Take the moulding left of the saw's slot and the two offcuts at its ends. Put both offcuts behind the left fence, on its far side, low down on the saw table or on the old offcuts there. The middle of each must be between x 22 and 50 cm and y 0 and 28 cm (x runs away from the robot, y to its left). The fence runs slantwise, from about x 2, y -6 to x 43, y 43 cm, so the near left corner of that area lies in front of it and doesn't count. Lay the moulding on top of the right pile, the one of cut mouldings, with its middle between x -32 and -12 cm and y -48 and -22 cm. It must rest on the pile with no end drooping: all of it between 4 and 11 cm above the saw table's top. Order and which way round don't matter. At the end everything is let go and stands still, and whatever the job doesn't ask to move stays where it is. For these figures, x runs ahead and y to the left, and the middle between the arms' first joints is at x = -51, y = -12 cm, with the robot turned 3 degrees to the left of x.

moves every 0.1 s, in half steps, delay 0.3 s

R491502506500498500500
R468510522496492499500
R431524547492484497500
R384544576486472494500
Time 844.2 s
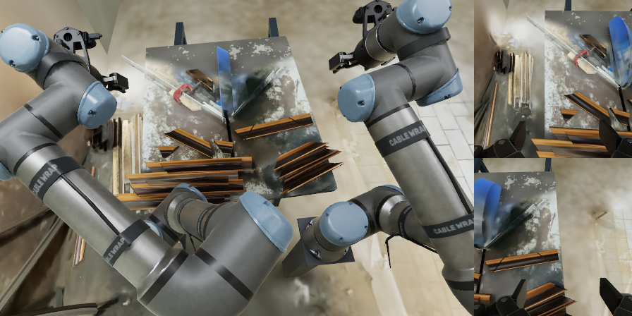C561 R576649403495588547600500509087 L410648386497588548599497511087

R331566599482462493500
R279594613479452490500
R315580590483460491500
R278604589479454490500
R243632579476448487500
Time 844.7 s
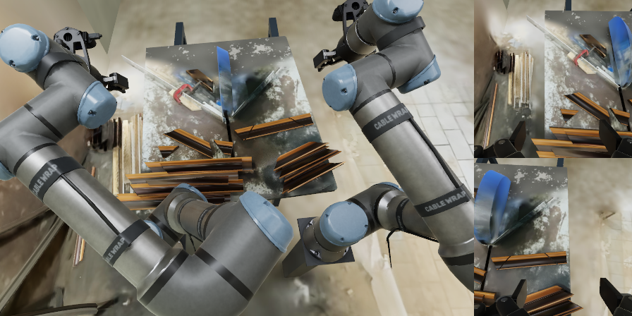C561 R564653411493591542598499519087 L410648386497588548599497511087

R288610560482458490500
R247644549479450487500
R311610529485464490500
R269646514480454488500
R325614505486466491500
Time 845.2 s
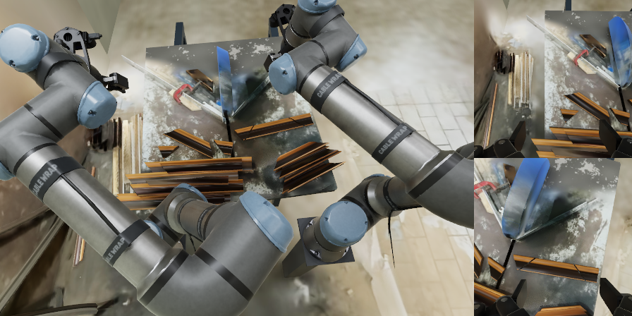C561 R531669425489595529590497543087 L410648386497588548599497511087

R281654489482456487500
R332622487486468491500
R294660468483458488500
R344626470487468490500
R313662450485462487500
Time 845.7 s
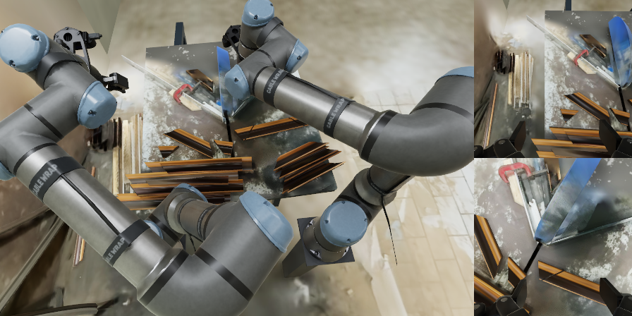C561 R500689427490598518579497561087 L410648386497588548599497511087

R300688429483458486500
R338656436486466488500
R337668424485464487500
R353664417486464488500
R369654418489468488500
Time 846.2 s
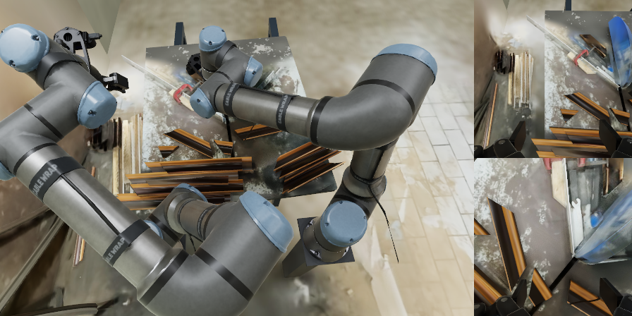C561 R473711422494599509566498575087 L410648386497588548599497511087

R397626430490474490500
R432588449494482494500
R460552470496490496500
R478528483499494499500
R489514491
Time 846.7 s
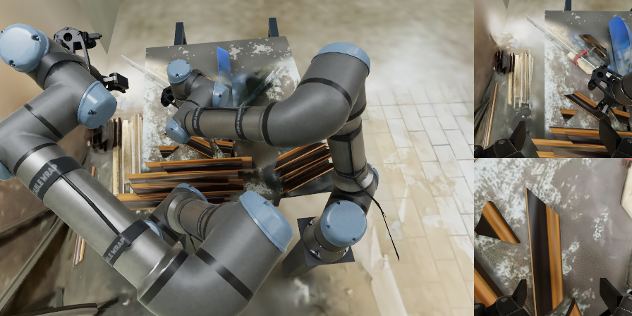C561 R452734410499600501552499585087 L410648386497588548599497511087

R493506496
R496504499
hold
hold
hold
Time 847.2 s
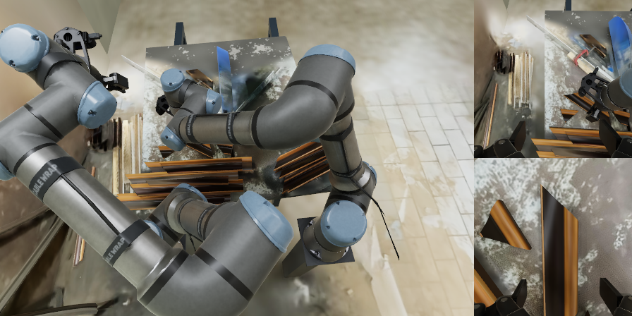C561 R448739408500600500549500587087 L410648386497588548599497511087

hold
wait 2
R500508500500500500486
R500518500500500500486
R500528500500500500486
R501536501
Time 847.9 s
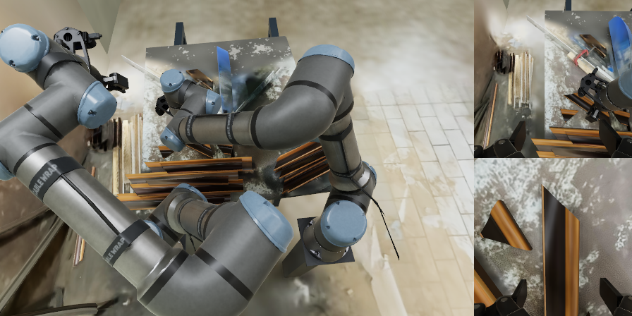C561 R448740407500600500549500587087 L410648386497588548599497511087

R503542500499500499493
R503544500
R503546500
R503546500
R503540500
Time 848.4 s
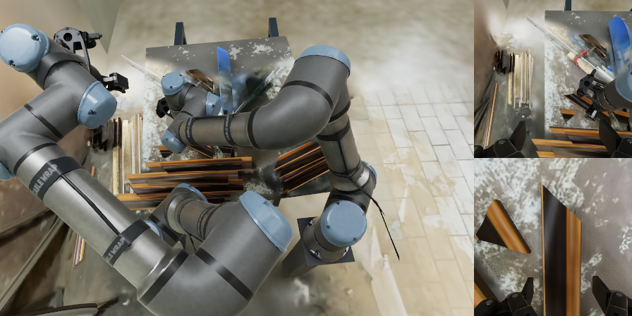C561 R447743408500600500549500587073 L410648386497588548599497511087

R503534500
R503524500
R503518500
R503512500500500500460
R503508500500500500460
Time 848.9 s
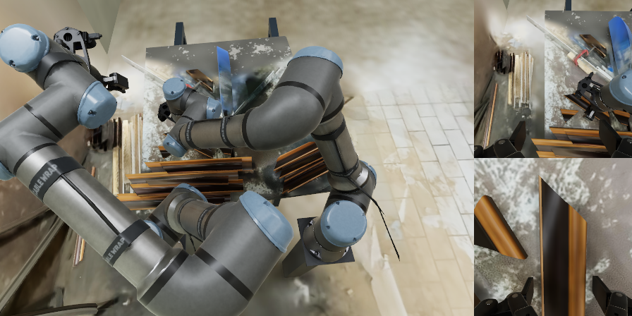C561 R447749408500600500549500587073 L410648386497588548599497511087

R503506500500500500460
R503504500
R503504500500500500465
R504498499500500500474
R504492499500500500474
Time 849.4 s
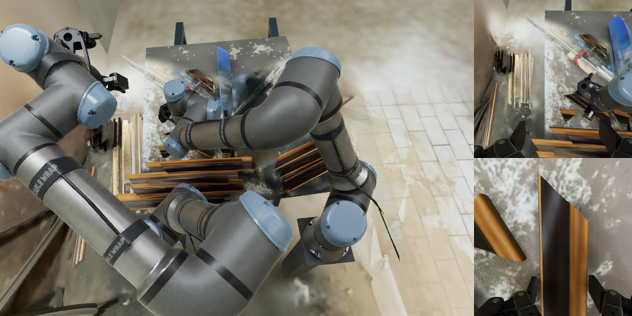C561 R447751408500600500548500587061 L410648386497588548599497511087

R504488499500500500474
R504476499
R501466499
R500460500
R499454501
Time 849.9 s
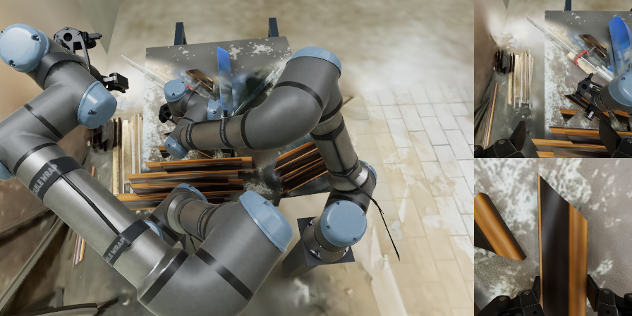C561 R448751408500600500548500587056 L410648386497588548599497511087

R499452501
R499452501
R499452501
R499450501
R499450501
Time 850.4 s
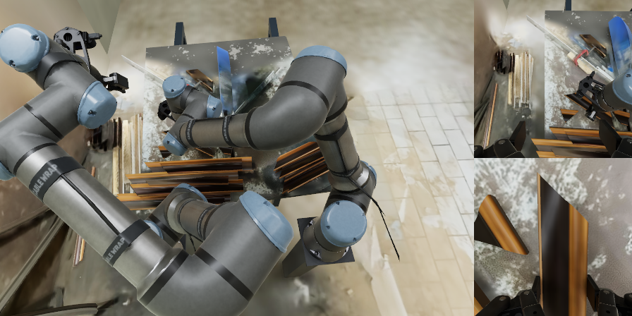C561 R448746407500600500548500588056 L410648386497588548599497511087

R500450500
R500460500
R500472500
R500482500
R499488501
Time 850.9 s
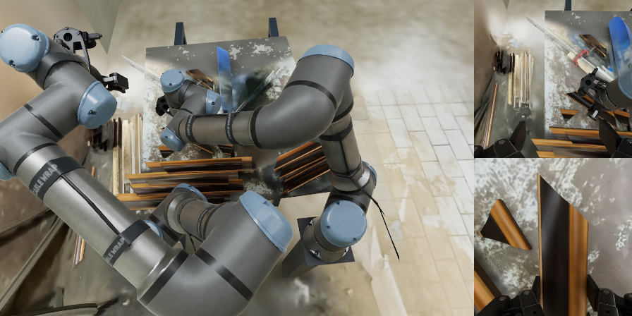C561 R448739407500600500548500588056 L410648386497588548599497511087

R499492501
R499492501
R499494501
R500496500
hold
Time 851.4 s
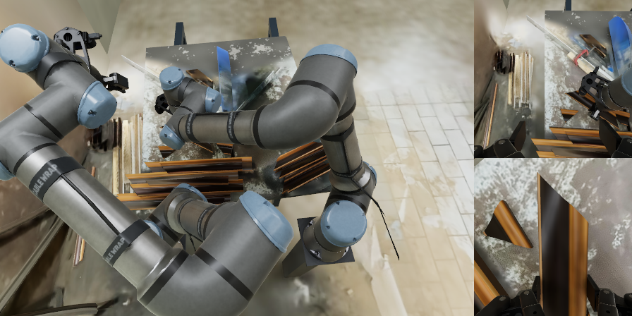C561 R448737407500600500548500588056 L410648386497588548599497511087

hold
hold
hold
hold
R508498500
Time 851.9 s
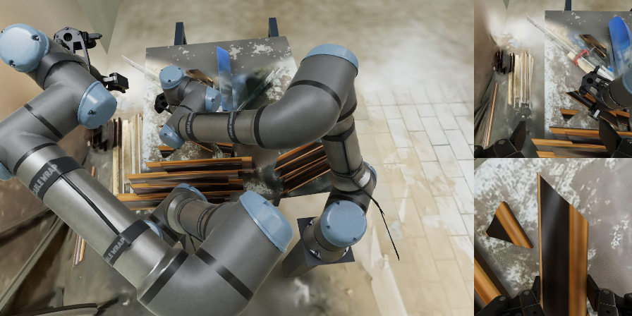C561 R448736407500600500548500587056 L410648386497588548599497511087

R531490503500496500490
R566478508500488500490
R609462512500480500490
R654450513500472500490
R696442508500466500490
R735440496500460500490
R766444482500454500490
R711460480500464500490
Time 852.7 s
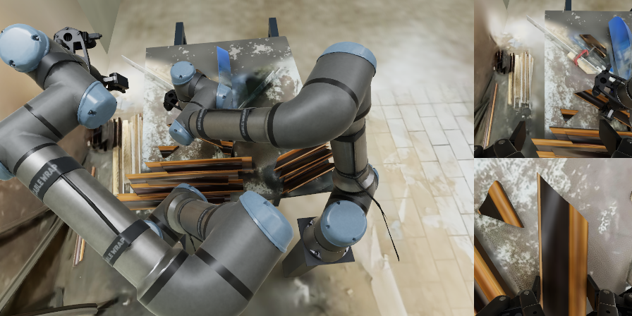C561 R459732409500600500542500591056 L410648386497588548599497511087

R726468466500460500490
R736478450500458500490
R759486431500452500490
R708494439499462499490
R712504426499460499490
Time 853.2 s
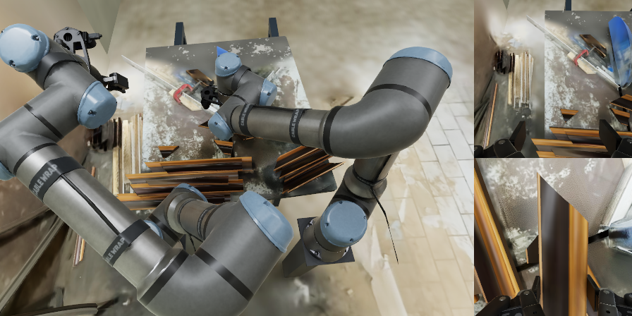C561 R494724407500600500522500597056 L410648386497588548599497511087

R710516412499458499490
R714528399500456500490
R711538391500454500490
R693544389500456500490
R665548397500462500490
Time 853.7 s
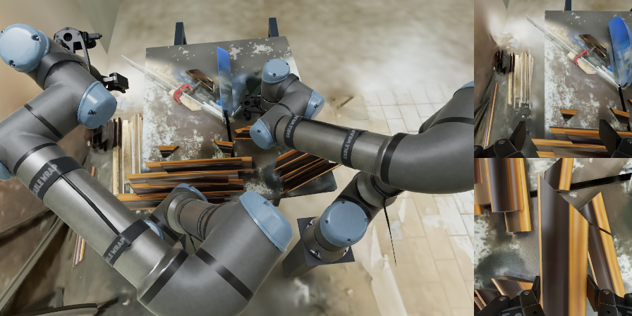C561 R528723397500600500501500600056 L410648386497588548599497511087

R632544412500468500490
R595536434500478500490
R560524456500486500490
R534514475500492500490
R517508486
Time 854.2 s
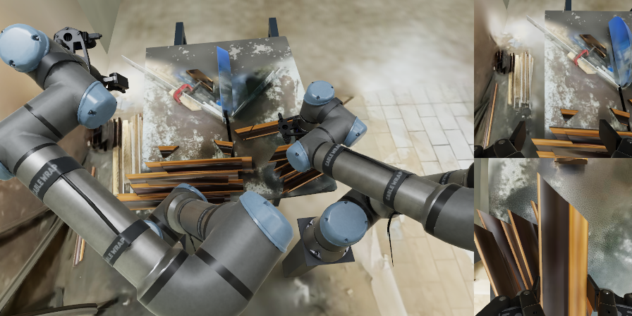C561 R555729382500600500480500598056 L410648386497588548599497511087

R507504493
R504502496
hold
hold
hold
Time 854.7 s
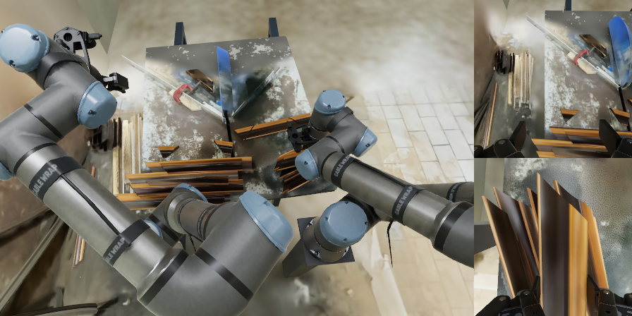C561 R561732378500600500475500597056 L410648386497588548599497511087

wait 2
R499510501
R499522501
R499532501
R499540501
R500536500
R500530500
R500522500
R499516501
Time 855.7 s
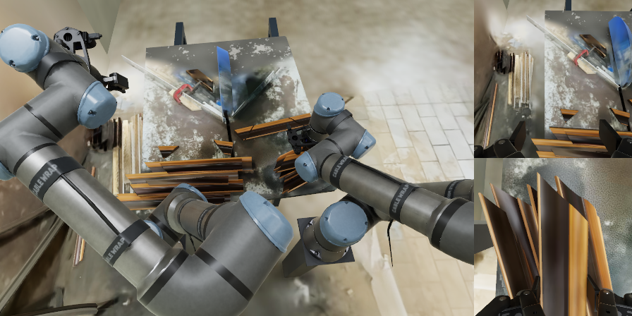C561 R561735377500600500475500597056 L410648386497588548599497511087

R499512501500500500524
R499508501500500500524
R499506501500500500524
R500504500500500500524
R500498500500500500523
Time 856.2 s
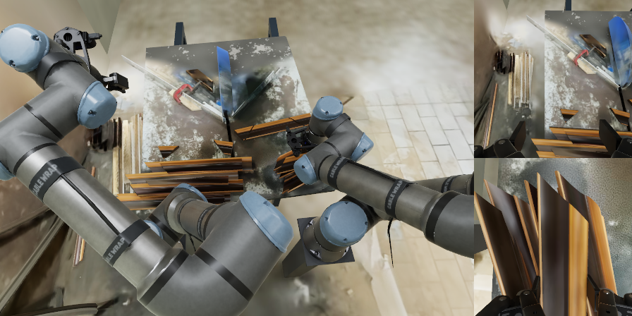C561 R561738377500600500475500597056 L410648386497588548599497511087

R500492500500500500509
R500480500
R500470500
R499462501500500500507
R499458501500500500508
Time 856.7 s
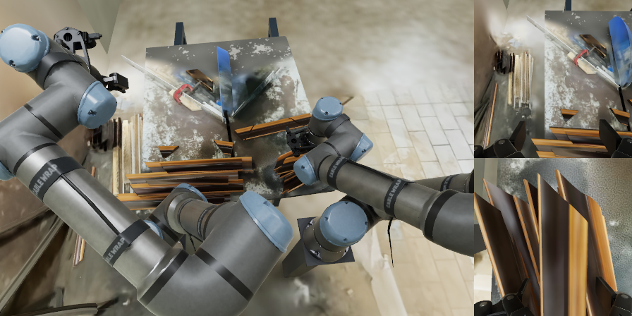C561 R561739377500600500475500597080 L410648386497588548599497511087

R499456501500500500507
R499454501500500500507
R499454501
R499454501
R499454501
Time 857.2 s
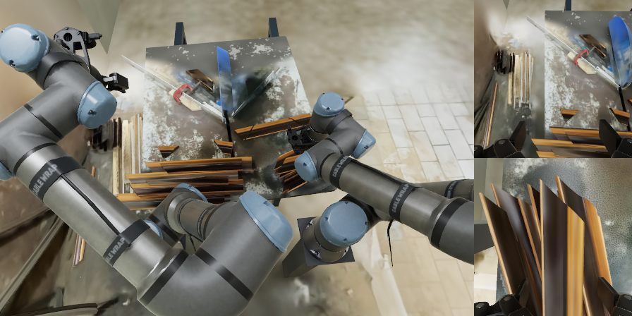C561 R561734377500600500475500597085 L410648386497588548599497511087

R499454501
R500464500
R500474500
R500484500
R500490500
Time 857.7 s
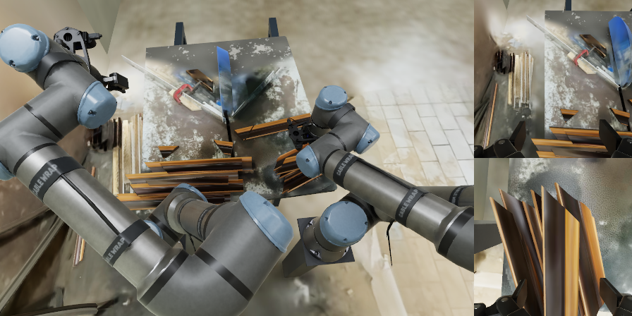C561 R561727377500600500475500597087 L410648386497588548599497511087

R499494501
R499496501
hold
hold
hold
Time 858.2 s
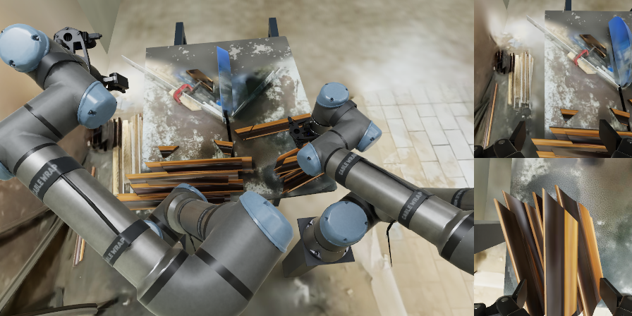C561 R561725377500600500475500597087 L410648386497588548599497511087

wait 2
L503506506499504501500
L508524520494516503500
L520552541490536507500
L541590566483560511500
L568628590477584517500
L604668608473604524500
L645704616470624526500
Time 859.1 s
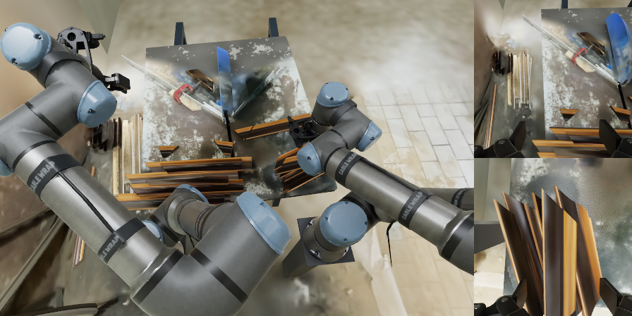C561 R561724377500600500475500597087 L411651388499589546600499505087

L624668589477600522500
L657690579476610524500
L688712563475620526500
L656672544480596522500
L688696527478608524500
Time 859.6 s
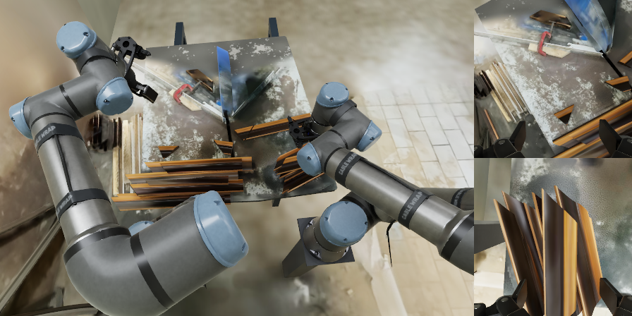C561 R561725377500600500475500597087 L425674403509594532589506455087

L641644511484580518500
L668670493484592521500
L687686472483602522500
L653652472487584518500
L661662453486588520500
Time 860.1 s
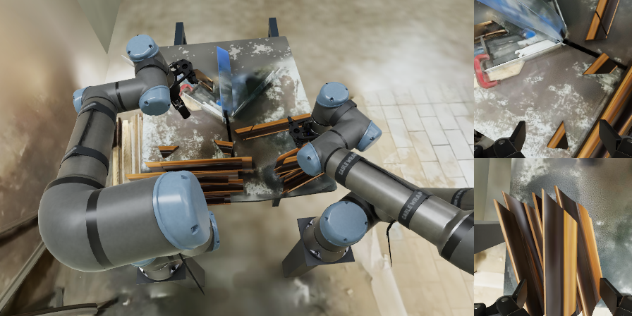C561 R561725377500600500475500597087 L450701410510598515553508415087

L650654442487586518500
L638644436487580518500
L609616443490564515500
L574580456493544510500
L543548472496526507500
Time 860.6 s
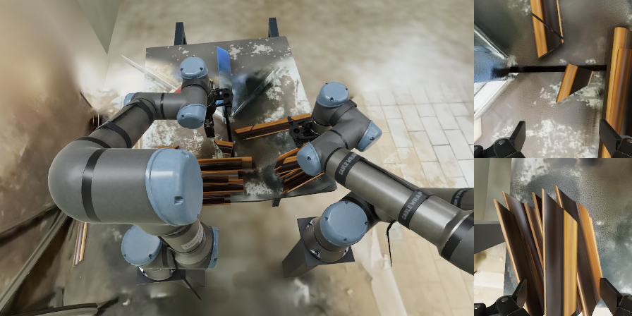C561 R561725377500600500475500597087 L474725405505600504509504400087

L521526485497514503500
L511512492499506501500
L504506496
L503504497
hold
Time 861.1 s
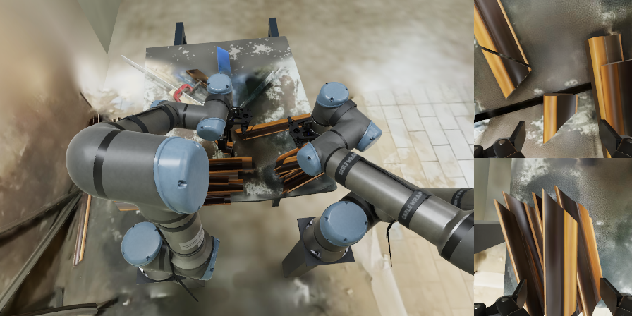C561 R561725377500600500475500597087 L485737400500600500486500401087

hold
hold
hold
hold
L496510501500502500484
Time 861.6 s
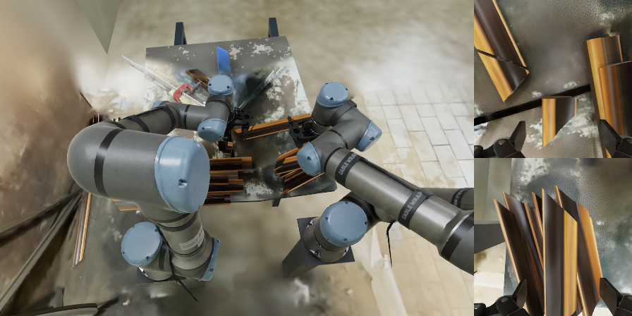C561 R561725377500600500475500597087 L486737399500600500485500401087

L493520504500502500484
L493520504500502500484
L493516504
L496518504
L497522503
L499528501
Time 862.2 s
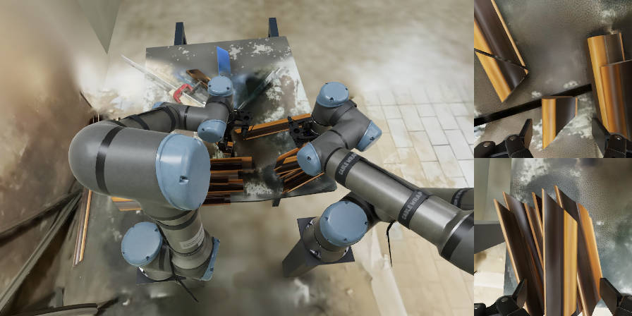C561 R561725377500600500475500597087 L485739399500600500484500401072

L500532500
L500536500
L500538500
L500540500
L500542500
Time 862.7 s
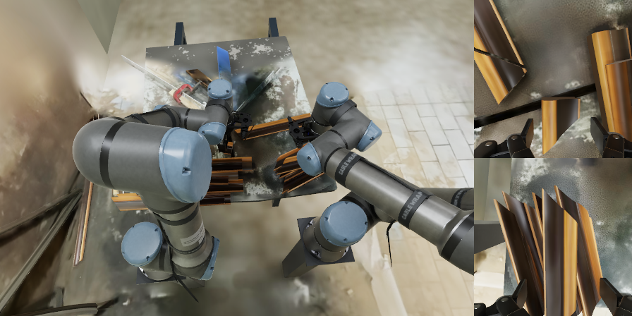C561 R561725377500600500475500597087 L485743400500600500484500401071

L500536500
L500530500
L500520500
L500514500
L500508500500500500460
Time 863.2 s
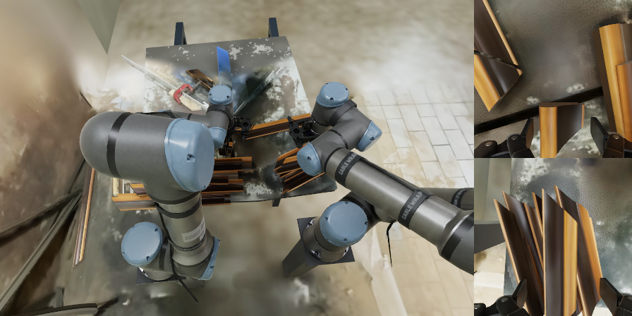C561 R561725377500600500475500597087 L485749400500600500484500401071

L500504500500500500460
L500502500500500500460
hold
L500500500500500500473
L501498499500500500474
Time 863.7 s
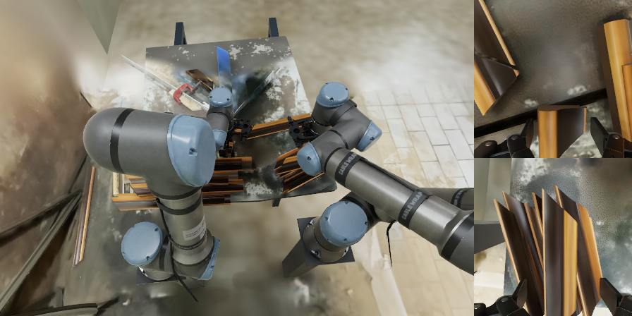C561 R561725377500600500475500597087 L485751400500600500484500401064

L501492499500500500474
L501488499
L501476499
L501466501
L501458504
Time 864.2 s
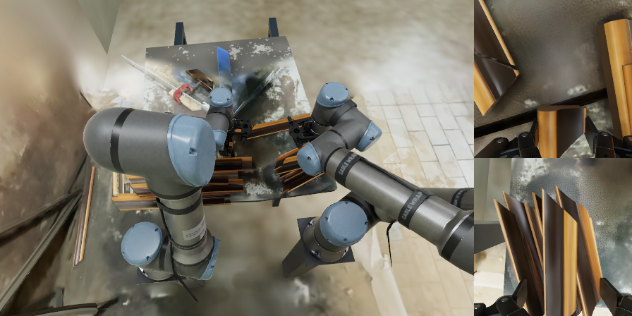C561 R561725377500600500475500597087 L485751399500600500484500401056

L501454504
L491456503
L484462501
L476466501
L470470501
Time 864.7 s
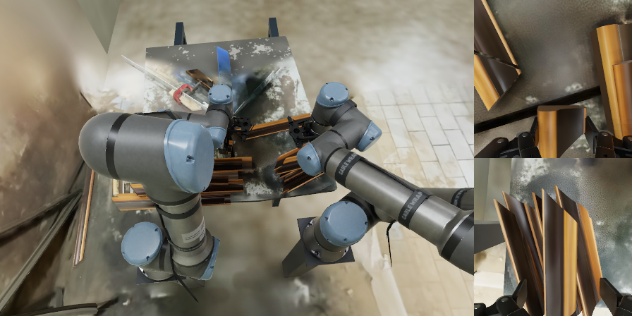C561 R561725377500600500475500597087 L485747399500600499484499401056

L467472501
L466474499
L465474501
L463474499
L463474499
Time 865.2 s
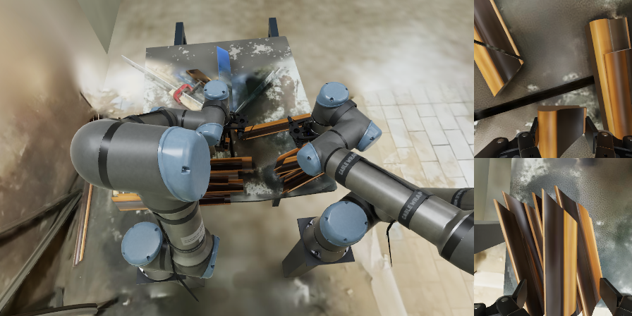C561 R561725377500600500475500597087 L481743399500600500484500401056

L463474499
L463474499
L465474498
L465476498
L465476498
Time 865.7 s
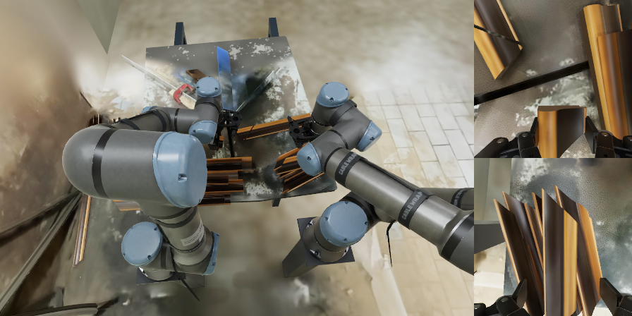C561 R561725377500600500475500597087 L476739399500600500484500401056

L463476499
L463474499
L463474499
L465474498
L475480500
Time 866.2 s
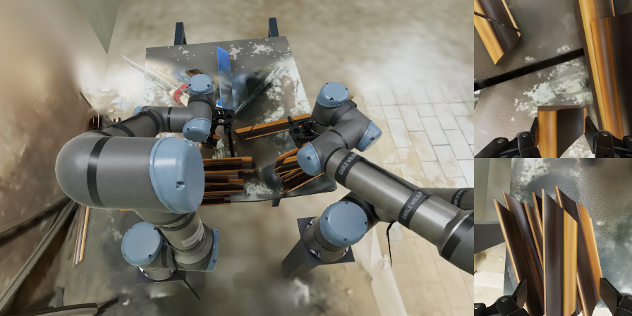C561 R561725377500600500475500597087 L470736399500600500484500401056

L483486500
L490490501
L494494500
L497496500
hold
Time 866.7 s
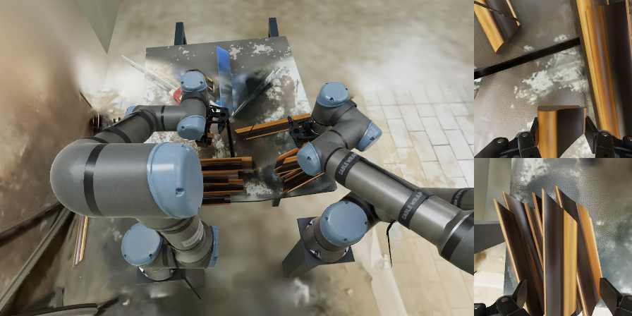C561 R561725377500600500475500597087 L466733399500600500484500401056

hold
hold
hold
hold
hold
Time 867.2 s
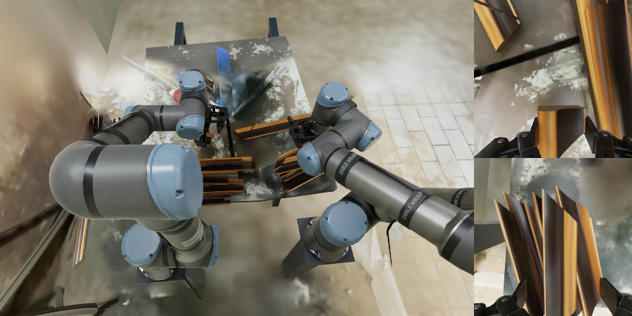C561 R561725377500600500475500597087 L465732399500600500484500401056

L500500506
L498496521500502500490
L492490547500504500490
L486482578500508500490
L478476610500510500490
L469472641500512500490
L462470668500514500490
L451470691500516500490
L441472713500518500490
L429476726500520500490
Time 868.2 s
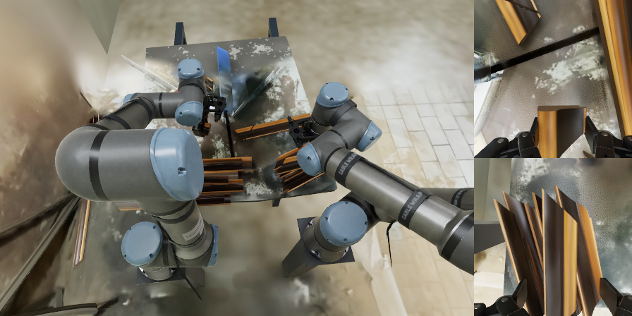C561 R561725377500600500475500597087 L463729411500600500480500402056

L419482736500522500490
L408492742500524500490
L399500741500524500490
L419504684500520500490
L415512680500520500490
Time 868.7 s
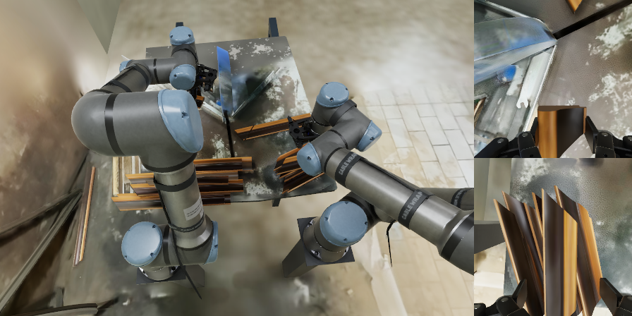C561 R561725377500600500475500597087 L454725443500600500471500404056

L408522675500520500490
L393530683500522500490
L384540685500524500490
L377548677499524499490
L377554663499524499490
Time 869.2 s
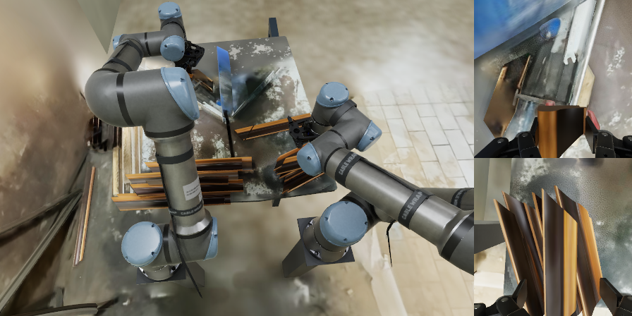C561 R561725377500600500475500597087 L441726473500600500460500408056

L379560645499522499490
L383562627500522500490
L391562606500520500490
L401560587500518500490
L411556569500516500490
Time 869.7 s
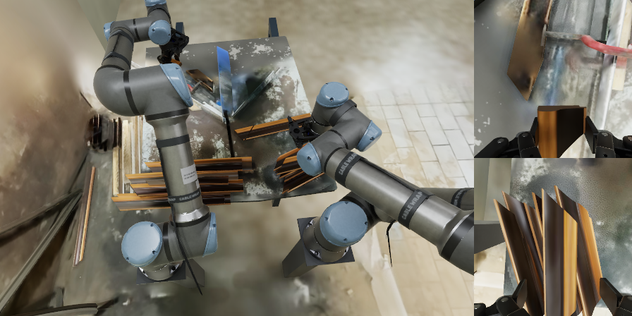C561 R561725377500600500475500597087 L423732499500600500449500414056

L424550554500514500490
L440542541500510500490
L457532528500508500490
L471522516
L483514508
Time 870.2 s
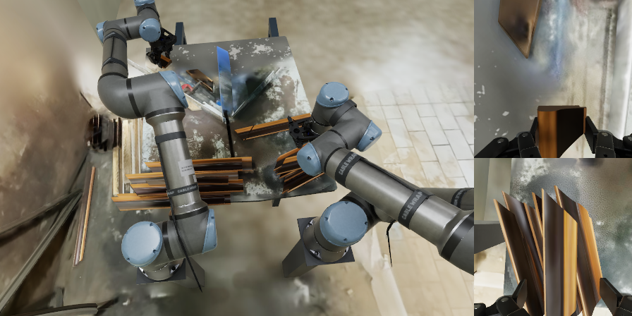C561 R561725377500600500475500597087 L409740512500600500441500419056

L490510504
L494506503
L496506501
L499504501
L499504501
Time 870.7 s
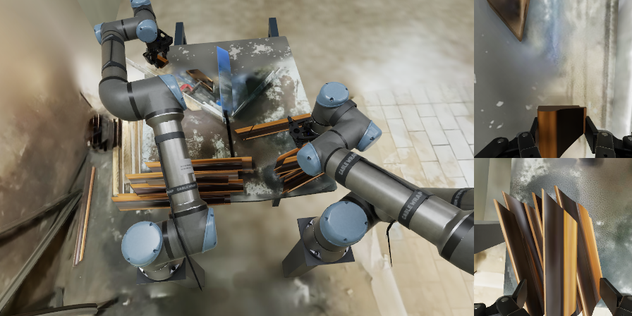C561 R561725377500600500475500597087 L405743515500600500439500421056

hold
hold
hold
hold
hold
